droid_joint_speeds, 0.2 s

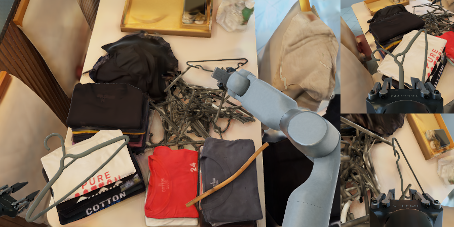R joints -152 -56 74 55 74 -22 -6, 771 -405 99, 64 -10 -76, 54 -63 55, 33. L joints 114 -15 -78 -111 -45 39 48, 449 338 246, 51 -48 -71, -73 -68 -6, 45. Camera 98 -4 1227, 44 -12 -89, -26 -97 0

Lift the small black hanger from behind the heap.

[-0.37, -0.26, 0.05, -0.65, 0.04, 0.25, -0.18, 0.68, 0.00, 0.00, 0.00, 0.00, 0.00, 0.00, 0.00, 0.55]
